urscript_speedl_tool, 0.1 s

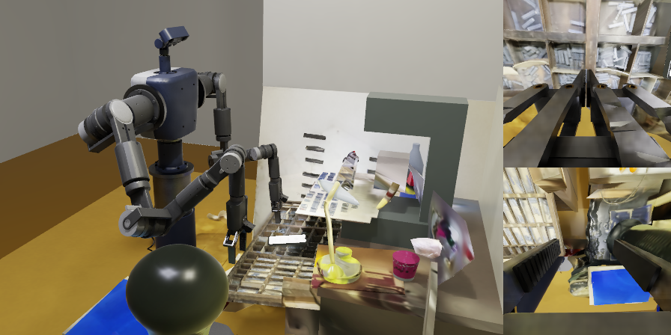R -43 764 1282, 0 100 -2, -37 -2 -93, 75. L 120 960 1930, 9 100 -2, -31 1 -95, 1. Camera 747, 0 34 94, 100 0 0

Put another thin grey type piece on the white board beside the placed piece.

speedl(in_tool([0.000, 0.000, 0.000, 0.00, 0.00, 0.00]), a=5) # right
rq_move(0) # right
speedl(in_tool([0.012, 0.029, -0.152, -0.04, -0.01, -0.03]), a=5) # left
rq_move(251) # left
